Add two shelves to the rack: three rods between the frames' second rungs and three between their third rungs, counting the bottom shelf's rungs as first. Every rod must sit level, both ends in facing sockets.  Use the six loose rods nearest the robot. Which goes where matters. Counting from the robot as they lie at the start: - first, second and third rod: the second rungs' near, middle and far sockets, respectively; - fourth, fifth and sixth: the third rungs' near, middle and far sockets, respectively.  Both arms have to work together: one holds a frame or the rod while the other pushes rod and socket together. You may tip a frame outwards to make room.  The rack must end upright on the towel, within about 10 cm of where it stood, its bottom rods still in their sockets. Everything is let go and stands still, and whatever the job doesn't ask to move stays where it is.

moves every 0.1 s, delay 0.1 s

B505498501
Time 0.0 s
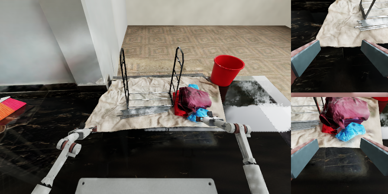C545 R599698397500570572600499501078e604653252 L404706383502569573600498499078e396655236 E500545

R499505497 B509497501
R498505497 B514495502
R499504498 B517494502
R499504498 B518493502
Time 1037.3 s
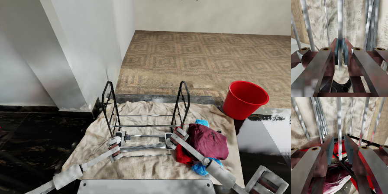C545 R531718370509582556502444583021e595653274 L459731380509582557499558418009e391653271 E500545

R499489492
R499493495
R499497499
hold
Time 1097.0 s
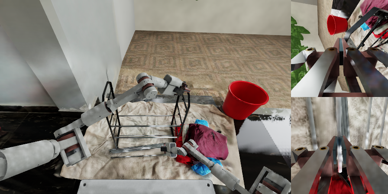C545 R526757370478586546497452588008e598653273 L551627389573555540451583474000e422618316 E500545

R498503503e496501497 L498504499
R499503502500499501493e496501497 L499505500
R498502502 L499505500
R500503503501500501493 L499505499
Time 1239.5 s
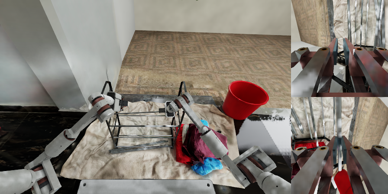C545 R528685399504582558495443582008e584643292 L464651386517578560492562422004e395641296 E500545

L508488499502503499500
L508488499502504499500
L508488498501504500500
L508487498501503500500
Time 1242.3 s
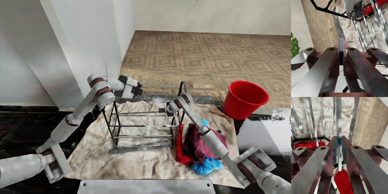C545 R528685399504582558495443582008e584643292 L493624383543569558468572439000e404631307 E500545

L511490499502504500500
L509493500501504499500
L510494500501504499500
L511495500501503500500
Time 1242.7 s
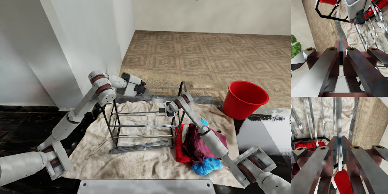C545 R528685399504582558495443582008e584643292 L497620383547567557465574442000e406629309 E500545

L513493500501504500500
L513493500501504500500
L513494500502504499500
L513494500502505499500
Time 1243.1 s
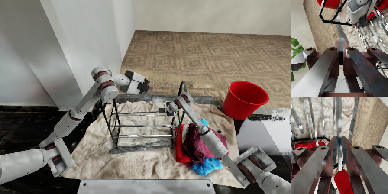C545 R528685399504582558495443582008e584643292 L503617383551566555462575446000e407627311 E500545

L510496500501503500500e498493506
L511498500501503500500e498494506
L513500500501504500500
L514500501501503500500
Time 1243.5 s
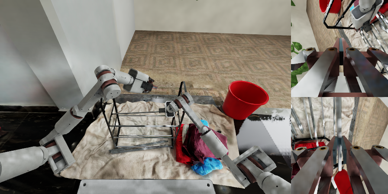C545 R528685399504582558495443582008e584643292 L508617383554565553459576449000e408625313 E500545

L514500501501503500500
L514500500501504499500
L514500501502504499500
L510500500
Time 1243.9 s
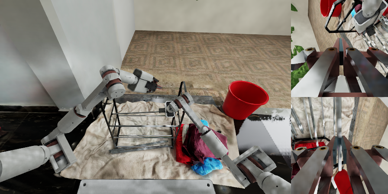C545 R528685399504582558495443582008e584643292 L514617383558563552458577453000e409625313 E500545

L510501500501502500500
L513501500501504500500
L514501501501504500500e501494505
L514500501501503500500
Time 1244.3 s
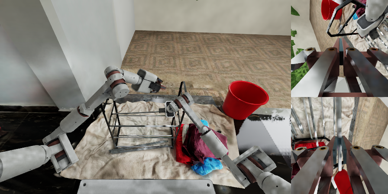C545 R528685399504582558495443582008e584643292 L519617383560562550456578456000e410624314 E500545

L514501500501503500500
L514501500501504500500
L510501501501503500500
L511500501501502499500
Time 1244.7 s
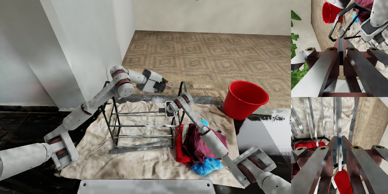C545 R528685399504582558495443582008e584643292 L524617383563561548454579459000e412622315 E500545

L513500500501503499500
L514501500501504500500
L514501501501504500500
L514501501501503500500
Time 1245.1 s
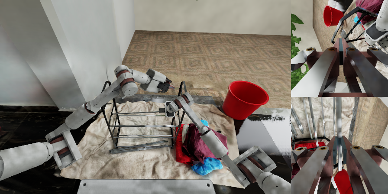C545 R528685399504582558495443582008e584643292 L530618384566560546452580463000e414621315 E500545

L512501500501503500500
L511500500501503500500
L506500500
L506500500501501500500
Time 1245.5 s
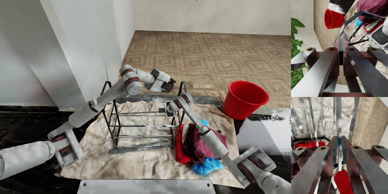C545 R528685399504582558495443582008e584643292 L534618384567560544451580466000e416620316 E500545

L508500500501502500500
L508501500e499495504
L507500501500502499500e498495504
L506500500
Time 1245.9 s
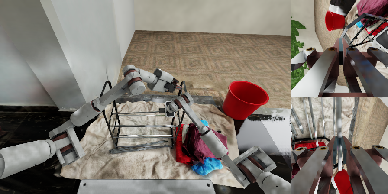C545 R528685399504582558495443582008e584643292 L538618383569559542451581468000e417619317 E500545

L505501500501501500500
L505500500
L505500500501501500500
L505500500
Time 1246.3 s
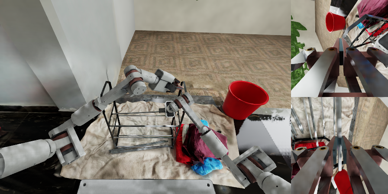C545 R528685399504582558495443582008e584643292 L539618384570558542451581469000e417618317 E500545

L504501500500502500500
L504500500
L503500501
L504500500
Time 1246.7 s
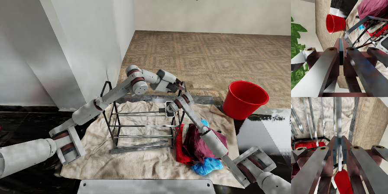C545 R528685399504582558495443582008e584643292 L541618384570558541450581470000e418618318 E500545

L504500500501501500500
L504500500
L504500501500501500500
L504500500
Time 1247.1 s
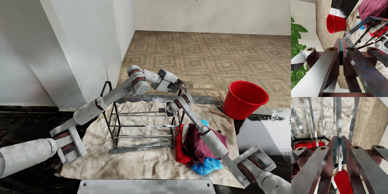C545 R528685399504582558495443582008e584643292 L543618384571558541450582471000e418617318 E500545

L504500500501501500500
L503500500
hold
hold
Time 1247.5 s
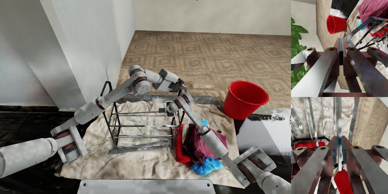C545 R528685399504582558495443582008e584643292 L544618384571557540450582472000e419617318 E500545

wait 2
L503504503
L506508506
L507509506
L507508506
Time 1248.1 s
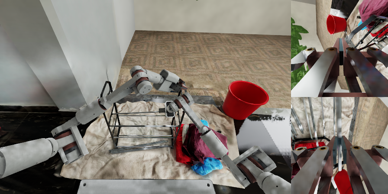C545 R528685399504582558495443582008e584643292 L546621386571557540450582472000e420617318 E500545

L506508505
L504506504
L504506503
L503507503
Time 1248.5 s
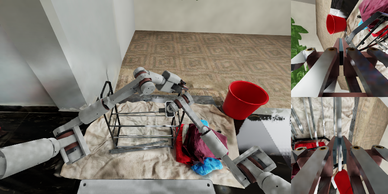C545 R528685399504582558495443582008e584643292 L548623388571557540450582473000e422617317 E500545

L503506502e499498502
L502506502e499498502
L502505502
L502505502
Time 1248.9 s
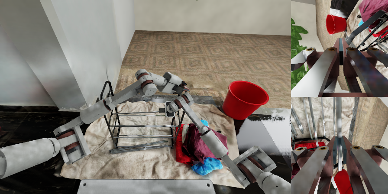C545 R528685399504582558495443582008e584643292 L549625389571557540449582473000e422616318 E500545

L501503501
L500503500
L499504500
L499505500
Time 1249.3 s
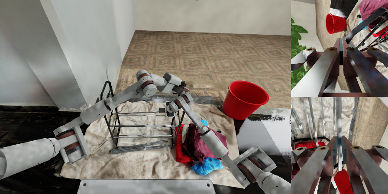C545 R528685399504582558495443582008e584643292 L549627389571557540450582473000e422617317 E500545

L499504499
L499504499
L499504500
L499504499
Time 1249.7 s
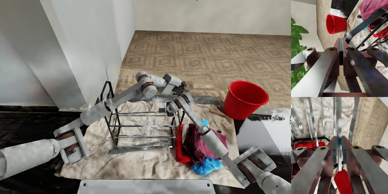C545 R528685399504582558495443582008e584643292 L550627389572556540451583473000e421618317 E500545

L498504499
L498505499
L498505499
L498506499
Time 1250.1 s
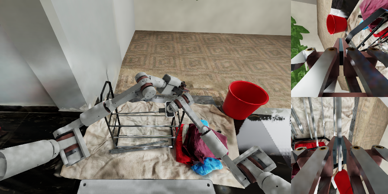C545 R528685399504582558495443582008e584643292 L549627389572556541451583474000e421618316 E500545

L498505499
L498504499
L499504499
L499504500
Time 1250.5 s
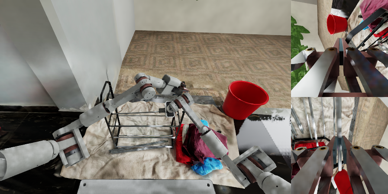C545 R528685399504582558495443582008e584643292 L549627389573555541451583474000e421619316 E500545

L499504500
L499504499
L499504499
L499504499
L499503500
L499504500
L499504500
L499503499
L499504499
L499504500
R500501500 L500504500
R500502499 L501504499
R500503499500500501500 L501504499
R500503499 L501504499
R501503498500501501500 L502504499
R500503498 L502504500
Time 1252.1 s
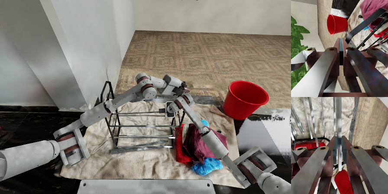C545 R528686399503582558496443582008e584643292 L550627388573555541451583474000e421619316 E500545

R500503499 L501504500
R501503499500500501500 L501503499
R501502499 L500504499
L500504500
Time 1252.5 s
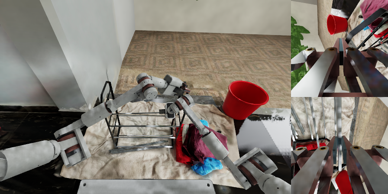C545 R529687399503582558497442582008e585644291 L551627388573555541451583474000e422618316 E500545

L500503500
L499504499
L498504499
L499504500
L499503500
L499503499
L499504500
L499504500
L499504499
L499504500
L499503500
R499502500 L499504499
R499503499500500501500 L499504499
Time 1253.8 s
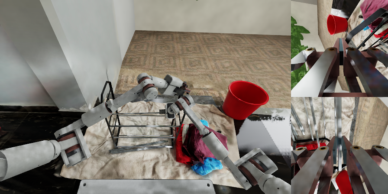C545 R529687399502582558497442582008e585644291 L551627388573555541451583474000e422618316 E500545

R499504499 L499503500
R499504499500501501500 L499504500
R499503498 L499504499
R500504498500500501500 L498504499
